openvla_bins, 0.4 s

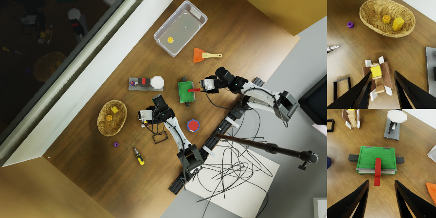R 229 -133 1330, -73 9 68, -13 -99 -2, 49. L -99 43 1308, -63 13 77, -13 -99 6, 42. Camera 1424, 0 -6 -100

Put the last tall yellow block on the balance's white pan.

128 128 128 128 128 128 136 129 135 149 128 127 119 119
